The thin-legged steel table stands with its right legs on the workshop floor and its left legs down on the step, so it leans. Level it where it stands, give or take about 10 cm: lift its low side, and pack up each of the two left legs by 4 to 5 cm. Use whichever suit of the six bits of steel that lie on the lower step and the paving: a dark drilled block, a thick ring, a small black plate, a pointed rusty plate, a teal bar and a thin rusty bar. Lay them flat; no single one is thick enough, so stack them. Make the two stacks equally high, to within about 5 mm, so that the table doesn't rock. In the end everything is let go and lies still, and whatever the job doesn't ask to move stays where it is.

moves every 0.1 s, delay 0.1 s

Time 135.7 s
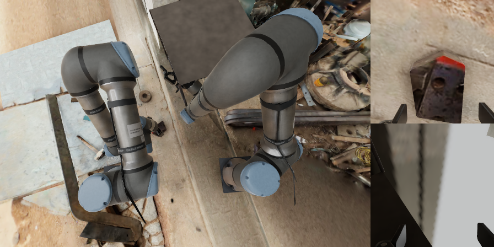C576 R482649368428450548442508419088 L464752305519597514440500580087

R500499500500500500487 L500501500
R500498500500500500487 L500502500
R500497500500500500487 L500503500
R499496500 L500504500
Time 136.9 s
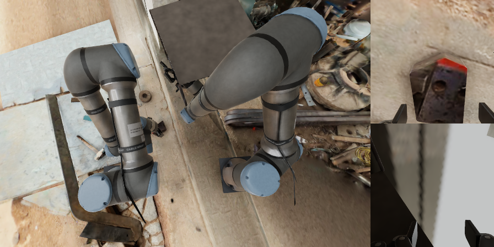C576 R482648368427450548442508419063 L465754305519597514440500580087

R498495499500500500488 L500504499
R498494499 L500504499
R498495499 L500504499
R498495499501500500487 L500504499
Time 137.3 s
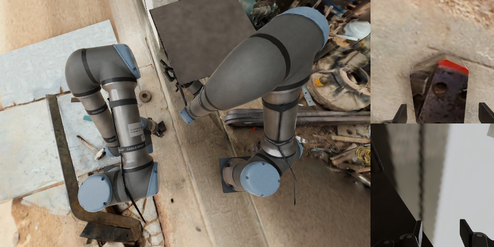C576 R481647368427450548442507419051 L465755304519597514439500579087

R498495499501500500487 L500505499
R499494499501500500487 L500505499500499500500
R498494499 L500505499
R498494499 L500504500
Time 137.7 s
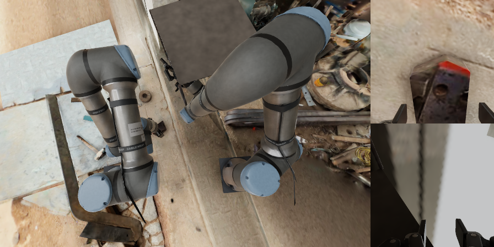C576 R481646368428450548442508419039 L465756304519597514439500579087

R498494499500500500488 L500504500
R498494499500500500488 L500504499
R498494499500500500488 L500504499
R498495499 L500505499
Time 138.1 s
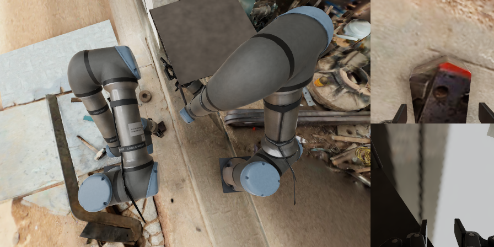C576 R481645367427450547442508419033 L465757304519597515439500579087

R498495499 L500505499500499500500
R498495499500500500487 L500505499
R499495499500500500487 L500504499
R499495499500500500487 L500504499
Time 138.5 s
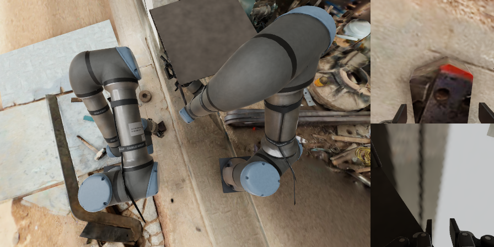C576 R480644367427450548442508419025 L465758304519597515438500579087

R499495499 L500504499
R498495499 L500504500
R498495499500500500488 L500505500
R498494499500500500488 L500505500
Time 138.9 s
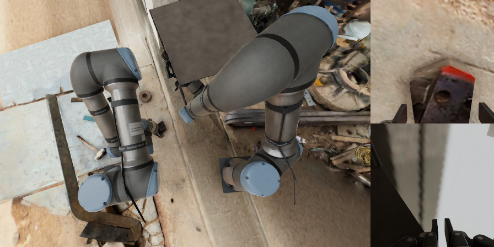C576 R480643367427450548442508419012 L465759304519597515438500578087

R498494499500500500488 L500505500
R498494498 L500505500
R498495498 L500504499
R499496499 L500504499
